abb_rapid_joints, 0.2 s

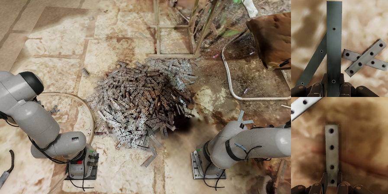R joints 53 -16 -145 -161 -52 169 24, 67 -751 15, 1 1 -100, -91 -41 -1, 20. L joints 11 16 37 -146 -25 157 45, 278 773 61, 1 0 -100, 41 -91 0, 23. Camera -155 -16 1214, 44 1 -90, 0 -100 -1
T_ROB_R: MoveAbsJ [52.8,-15.5,-144.6,-160.7,-52.0,168.7,24.1], vmax, fine, tool0;
T_ROB_R: g_MoveTo 19.9;
T_ROB_L: MoveAbsJ [10.6,15.7,37.1,-146.3,-25.5,157.3,45.4], vmax, fine, tool0;
T_ROB_L: g_MoveTo 23.4;

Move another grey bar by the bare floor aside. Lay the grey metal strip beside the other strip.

T_ROB_R: MoveAbsJ [54.2,-15.6,-146.0,-160.6,-53.7,168.9,25.8], vmax, fine, tool0;
T_ROB_R: g_MoveTo 33.6;
T_ROB_L: MoveAbsJ [13.9,17.3,36.4,-143.6,-24.8,155.3,51.9], vmax, fine, tool0;
T_ROB_L: g_MoveTo 0.4;
